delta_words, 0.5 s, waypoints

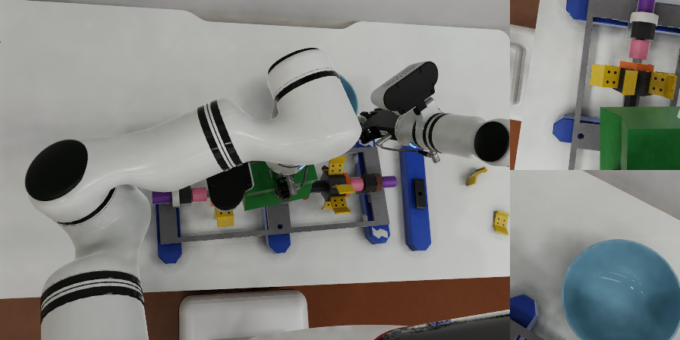R 333 754 286, -19 90 39, 79 -10 61, 22. L 147 661 155, 14 99 3, -23 0 97, 46. Camera 892, 16 96 23, 99 -17 0

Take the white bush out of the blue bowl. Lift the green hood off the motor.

R right 111 up 2 near 89 tipnear 13 ccw 14 tipright 27 close 22 L left 179 down 28 near 18 tipnear 1 ccw 33 tipleft 2 close 46
